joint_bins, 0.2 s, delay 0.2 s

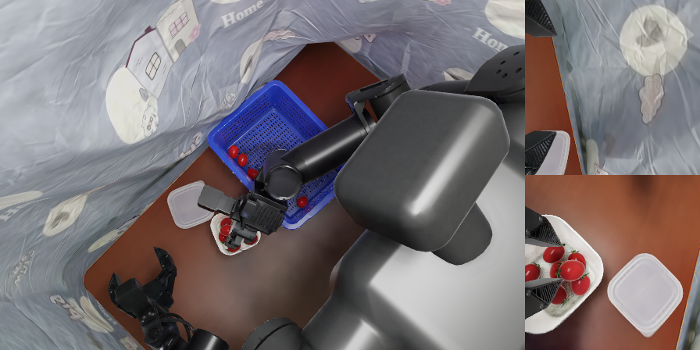R joints -30 -6 78 -75 -89 33 -50, 253 138 87, 14 26 -96, 38 -91 -19, 38. L joints 25 7 21 -102 -2 15 -33, 372 342 174, 79 -20 -58, -24 -97 1, 103. Camera 122 172 1273, 15 -16 -98, -73 -68 0

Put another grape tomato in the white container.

120 114 129 110 118 148 124 109 128 128 128 128 128 128 128 255
